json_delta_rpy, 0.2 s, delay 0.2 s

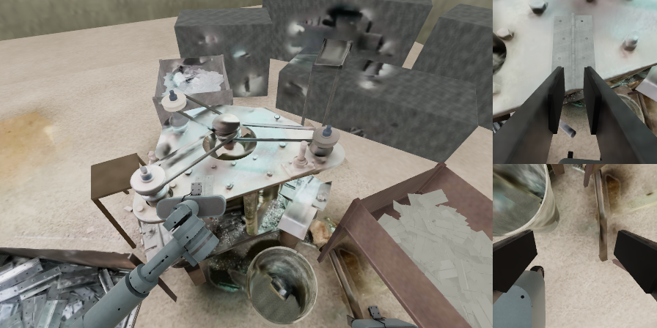R 436 -399 552, 34 1 -94, 3 -100 0, 88. L 696 137 900, 62 5 -78, 7 -100 -1, 20. Base. Camera 302 -2 1512, 66 0 -75, 0 -100 0

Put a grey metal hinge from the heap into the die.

{"left": {"position": {"x": -42.8, "y": 19.4, "z": -9.6}, "rotation": {"roll": 0.9, "pitch": -7.1, "yaw": 3.1}, "grip": 0.42}}
